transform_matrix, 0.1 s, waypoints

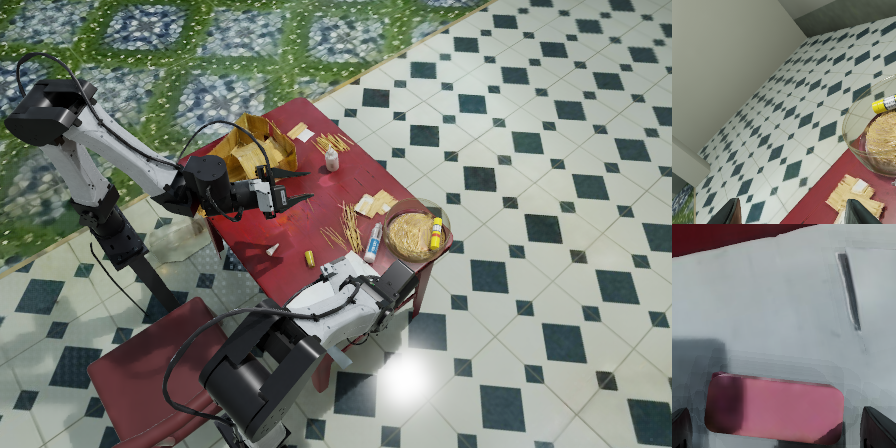R 284 -195 36, 8 49 -87, 98 -18 -1, 71. L 345 -5 203, 91 -41 -7, -36 -68 -64, 40. Camera 46 -456 909, 34 41 -84, 77 -64 0
right matrix: 0.155 0.984 0.084 0.284 0.852 -0.176 0.494 -0.195 0.501 -0.005 -0.866 0.036; gripper: 0.071
left matrix: -0.222 -0.355 0.908 0.345 -0.608 -0.677 -0.414 -0.005 0.762 -0.644 -0.066 0.203; gripper: 0.040

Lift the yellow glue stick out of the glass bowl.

right matrix: 0.166 0.982 0.086 0.284 0.853 -0.187 0.488 -0.196 0.495 -0.008 -0.869 0.038; gripper: 0.072
left matrix: -0.227 -0.356 0.907 0.346 -0.610 -0.674 -0.417 -0.005 0.759 -0.648 -0.065 0.203; gripper: 0.041
